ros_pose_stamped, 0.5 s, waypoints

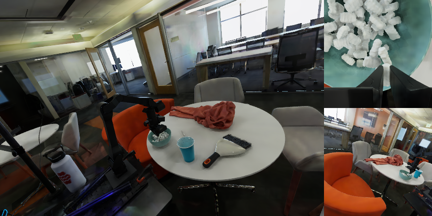R 300 7 97, -2 1 -100, -2 -100 -1, 5. Camera -70 -669 589, 53 76 -38, 73 -63 -25
pose: {position: {x: 0.3002, y: 0.0068, z: 0.0969}, orientation: {x: -1.000, y: 0.009, z: 0.011, w: 0.003}}
gripper: {position: 0.0049}

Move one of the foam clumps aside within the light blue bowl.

pose: {position: {x: 0.3169, y: 0.0154, z: 0.0971}, orientation: {x: -1.000, y: 0.009, z: 0.012, w: 0.003}}
gripper: {position: 0.0008}
